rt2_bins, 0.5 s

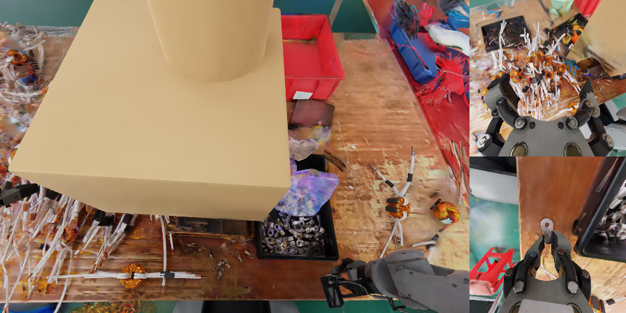R 155 -296 32, -5 26 -96, 98 18 0, 12. L 351 447 393, 75 -31 -59, -37 -93 2, 121. Camera 197 24 802, 42 -1 -91, 0 -100 1

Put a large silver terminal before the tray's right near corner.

0 127 126 117 128 128 127 255 128 128 128 128 128 128 0
